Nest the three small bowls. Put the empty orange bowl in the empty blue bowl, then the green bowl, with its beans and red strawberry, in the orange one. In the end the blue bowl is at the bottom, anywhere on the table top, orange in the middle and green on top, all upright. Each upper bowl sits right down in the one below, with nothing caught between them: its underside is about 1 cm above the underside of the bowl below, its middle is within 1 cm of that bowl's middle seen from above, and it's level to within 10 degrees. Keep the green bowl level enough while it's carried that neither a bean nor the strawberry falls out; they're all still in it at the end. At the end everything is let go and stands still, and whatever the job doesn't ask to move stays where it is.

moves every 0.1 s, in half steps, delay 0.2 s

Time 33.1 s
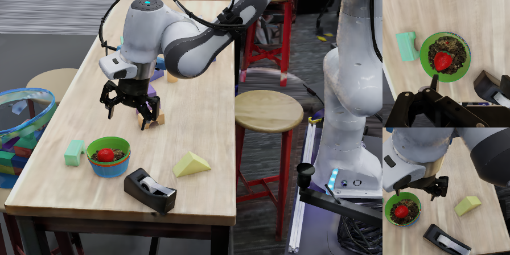C535 R457677511478597506594522474089e582574522

done
